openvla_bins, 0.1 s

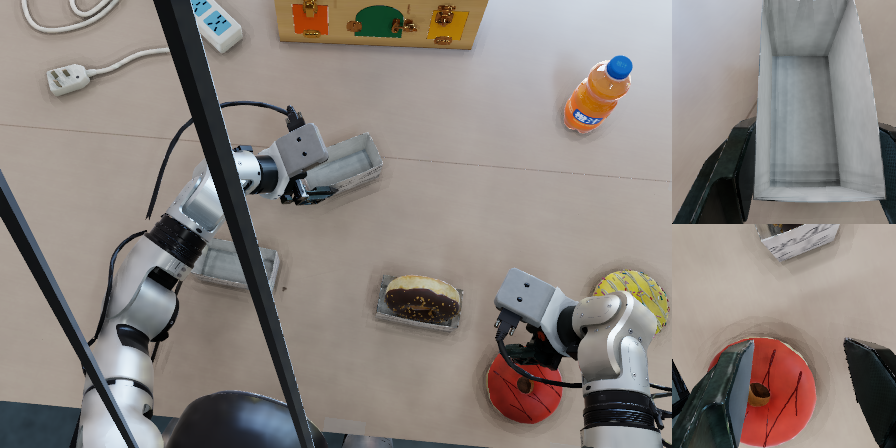R 224 137 835, -41 20 89, 51 -76 40, 51. L -16 -71 919, 70 -8 71, 35 90 -26, 54. Camera 917, 0 -29 -96

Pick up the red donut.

132 130 128 124 131 131 154 126 137 122 129 132 140 157
